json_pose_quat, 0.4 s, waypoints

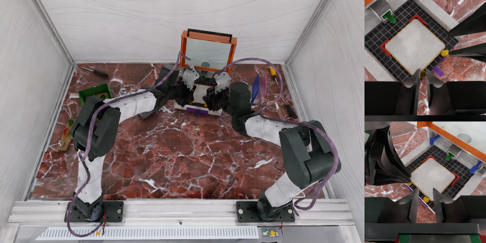R 427 -112 139, 80 52 -30, 55 -83 2, 27. L 443 -47 107, 46 -71 -53, -84 -54 0, 9. Camera -120 2 857, 51 -1 -86, 0 -100 1
{"right": {"position": [0.427, -0.112, 0.139], "rotation": [0.164, -0.770, -0.239, -0.569], "gripper": 0.027}, "left": {"position": [0.443, -0.047, 0.107], "rotation": [0.231, 0.767, -0.418, 0.428], "gripper": 0.009}}

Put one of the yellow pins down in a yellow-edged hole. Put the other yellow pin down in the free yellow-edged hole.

{"right": {"position": [0.428, -0.112, 0.140], "rotation": [0.164, -0.773, -0.238, -0.565], "gripper": 0.028}, "left": {"position": [0.443, -0.047, 0.097], "rotation": [0.231, 0.770, -0.418, 0.423], "gripper": 0.000}}
